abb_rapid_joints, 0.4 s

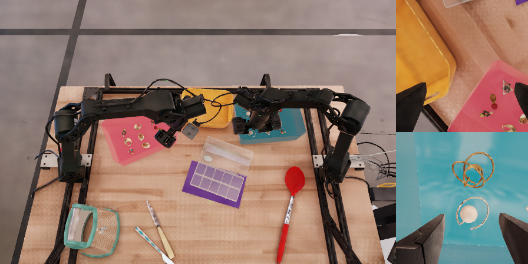R joints -34 106 61 -44 -1 47, 175 -197 26, 0 4 -100, 15 -99 -4, 47. L joints 15 111 95 -63 -13 55, 144 73 148, 27 -14 -95, -74 60 -30, 80. Camera -294 14 1052, 41 0 -91, 0 -100 0
T_ROB_R: MoveAbsJ [-33.8,106.3,61.5,-43.9,-1.0,47.0], vmax, fine, tool0;
T_ROB_R: g_MoveTo 46.9;
T_ROB_L: MoveAbsJ [15.2,111.5,95.0,-62.6,-12.9,54.7], vmax, fine, tool0;
T_ROB_L: g_MoveTo 79.8;

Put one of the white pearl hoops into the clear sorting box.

T_ROB_R: MoveAbsJ [-33.9,107.5,59.9,-41.0,-0.9,47.0], vmax, fine, tool0;
T_ROB_R: g_MoveTo 24.4;
T_ROB_L: MoveAbsJ [29.6,96.1,77.8,-68.7,-3.2,86.2], vmax, fine, tool0;
